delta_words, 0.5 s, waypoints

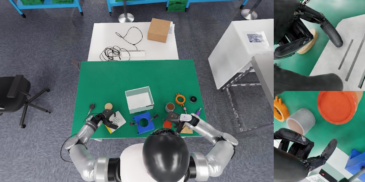R 241 1178 245, -4 100 -4, -86 -2 51, 89, tips 36 97 142, 48 172 148, 30 99 79, 7 105 80, -18 110 73. L -233 1268 307, -5 99 -13, -36 -14 -92, 45, tips 84 -119 109, 92 -137 138, 48 -91 76, 27 -99 79, 11 -103 74. Camera 1287, -2 91 42, 100 2 0

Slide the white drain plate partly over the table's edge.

R right 1 open 5t500500500i500499500 L left 2 down 5 near 58 tipnear 1 tipleft 1 close 1t500500500
